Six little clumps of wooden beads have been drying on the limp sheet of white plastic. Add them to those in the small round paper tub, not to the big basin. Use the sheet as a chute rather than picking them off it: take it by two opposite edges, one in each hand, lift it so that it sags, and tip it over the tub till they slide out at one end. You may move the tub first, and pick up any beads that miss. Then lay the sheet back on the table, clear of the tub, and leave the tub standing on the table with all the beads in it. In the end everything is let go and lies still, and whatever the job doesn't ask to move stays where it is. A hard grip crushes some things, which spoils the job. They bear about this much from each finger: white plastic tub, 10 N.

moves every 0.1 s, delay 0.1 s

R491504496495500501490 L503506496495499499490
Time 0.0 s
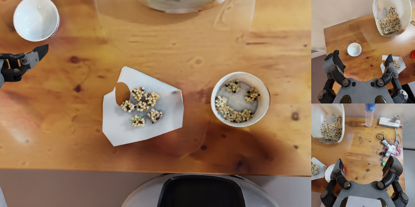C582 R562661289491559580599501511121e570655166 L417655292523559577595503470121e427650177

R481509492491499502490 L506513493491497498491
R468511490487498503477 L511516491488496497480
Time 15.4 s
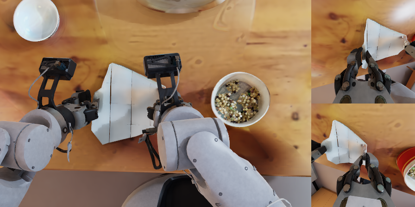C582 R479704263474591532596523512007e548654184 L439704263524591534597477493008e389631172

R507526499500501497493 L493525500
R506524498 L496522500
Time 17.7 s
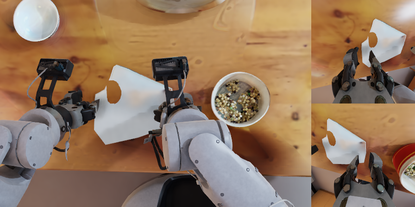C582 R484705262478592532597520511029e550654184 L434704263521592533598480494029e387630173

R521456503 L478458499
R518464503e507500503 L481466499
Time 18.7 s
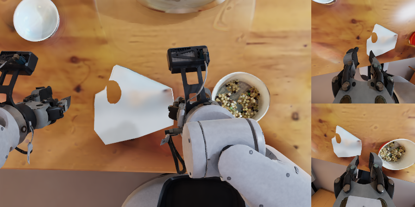C582 R493687263478592533597520511029e565652196 L426687263520592533598481494029e381622170

hold
hold
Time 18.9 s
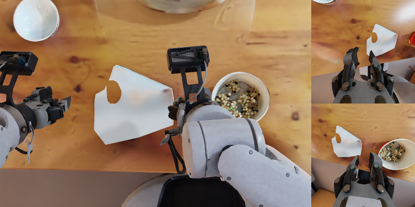C582 R492687263478592533597520511029e565652196 L426687263520592533598481494029e381622170

hold
hold
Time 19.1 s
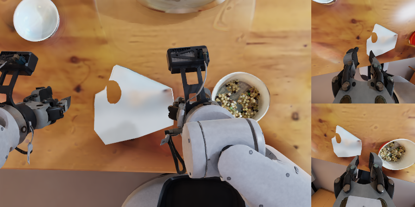C582 R492687263478592532597520511029e565652196 L426687263520592533598481494029e381622170

hold
hold
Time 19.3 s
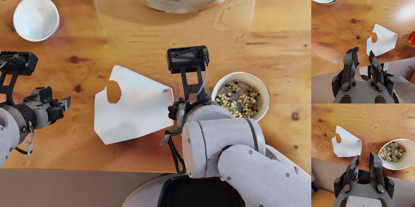C582 R492687263478592532597520511029e565652196 L426687263520592533598481494029e381622170

hold
hold
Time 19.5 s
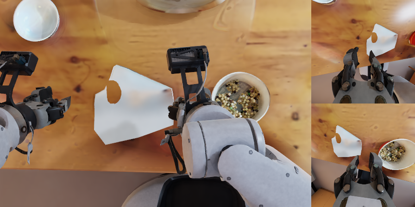C582 R492687263478592532597520511029e565652196 L426687263520592533598481494029e381622170

done
